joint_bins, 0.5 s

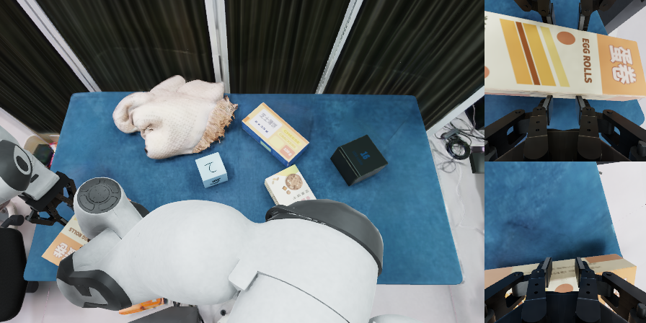R joints 41 35 21 -116 12 163 121, 290 347 72, -9 35 -93, -86 44 26, 30. L joints 9 13 20 -138 -5 129 103, 344 446 81, -32 -17 -93, -87 44 22, 30. Camera 188 -13 874, 37 0 -93, 1 -100 0

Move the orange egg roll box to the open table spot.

85 115 155 103 131 119 80 90 119 115 122 112 113 133 96 90
